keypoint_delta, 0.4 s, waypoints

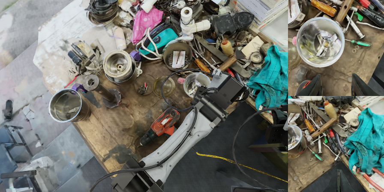R 282 642 104, -5 63 77, 100 0 6, 0. L 110 725 185, 8 88 46, 92 11 -38, 34. Camera 937, -16 95 25, 99 17 0

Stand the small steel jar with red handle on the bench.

R500500500 L497482498508498502500498505
